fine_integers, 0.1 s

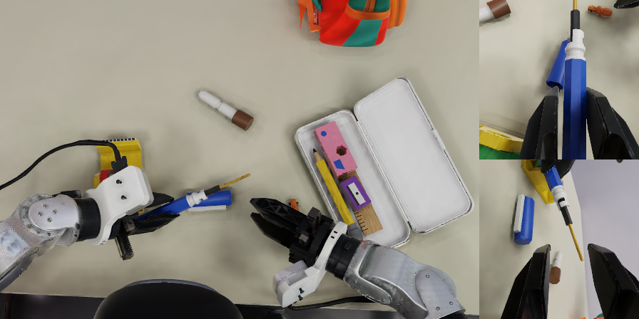R 240 -57 74, 41 89 -18, 31 5 95, 26. L 239 60 54, 27 -78 -56, -91 -39 10, 16. Camera 60 -42 913, 28 2 -96, 6 -100 0
23985,-5673,7361,7988,21933,19426,2643,23887,5979,5395,19953,-12423,9733,1596

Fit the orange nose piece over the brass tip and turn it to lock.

24214,-8162,8512,12922,19254,19986,2746,23900,5998,5374,19949,-12418,9742,0
